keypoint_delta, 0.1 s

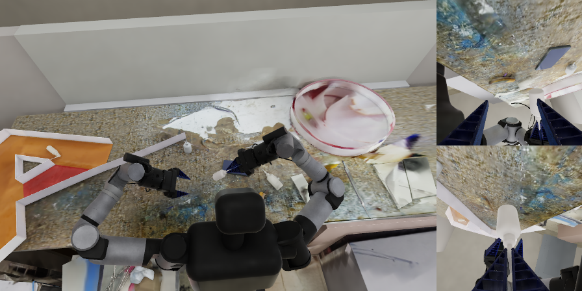R 28 959 524, -76 64 -6, 32 30 -90, 7. L -160 1002 468, 67 73 12, 4 -20 98, 66. Camera 1166, -2 82 57, 100 2 0

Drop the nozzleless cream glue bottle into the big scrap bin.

R500500500502502493498498506 L549495519509484504523480512
